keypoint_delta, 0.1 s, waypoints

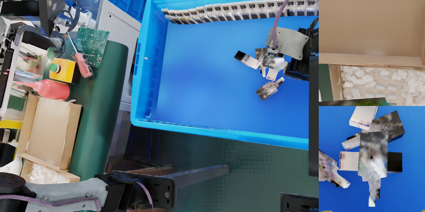R -32 746 212, -52 83 19, 33 -1 94, 53. L -747 490 -6, -14 99 4, 96 15 -24, 80. Camera 882, -47 87 14, 88 47 0

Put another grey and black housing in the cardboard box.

R500501498494497490497502498 L493501501476499502504497494
